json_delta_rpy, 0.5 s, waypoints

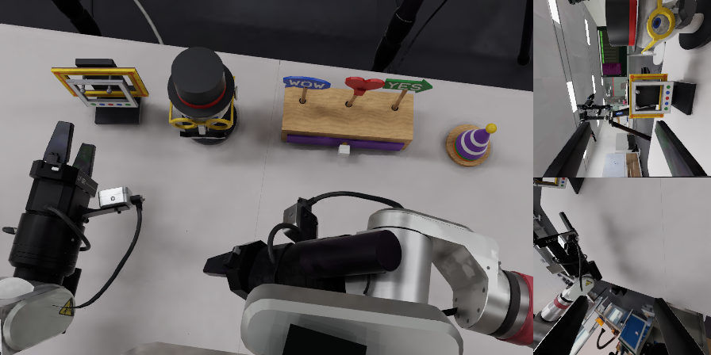R 156 47 227, -10 63 -77, -35 -75 -57, 87. L 337 324 174, 100 -5 -1, -1 0 -100, 87. Camera 129 11 934, 24 3 -97, 13 -99 0

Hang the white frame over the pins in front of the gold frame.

{"done": true}
